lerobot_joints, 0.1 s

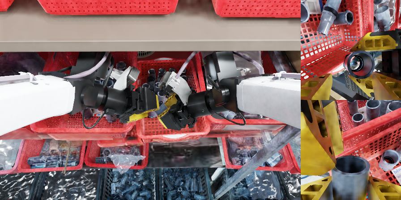R joints 10 103 58 -20 -46 -43, 353 -46 139, 18 76 -62, 92 -36 -17, 33. L joints -18 103 61 -15 46 -30, 351 -6 159, 15 -79 -59, -10 -61 79, 46. Camera 52 -5 617, 58 -1 -81, -1 -100 0
{"right_j1.pos": 10.0, "right_j2.pos": 102.8, "right_j3.pos": 58.3, "right_j4.pos": -19.6, "right_j5.pos": -45.7, "right_j6.pos": -43.1, "right_grip.pos": 35, "left_j1.pos": -17.8, "left_j2.pos": 103.2, "left_j3.pos": 61.2, "left_j4.pos": -15.3, "left_j5.pos": 45.5, "left_j6.pos": -30.3, "left_grip.pos": 49}

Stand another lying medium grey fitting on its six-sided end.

{"right_j1.pos": 8.5, "right_j2.pos": 102.8, "right_j3.pos": 57.0, "right_j4.pos": -20.9, "right_j5.pos": -44.8, "right_j6.pos": -44.4, "right_grip.pos": 0, "left_j1.pos": -17.6, "left_j2.pos": 103.3, "left_j3.pos": 61.6, "left_j4.pos": -15.5, "left_j5.pos": 45.6, "left_j6.pos": -30.1, "left_grip.pos": 50}
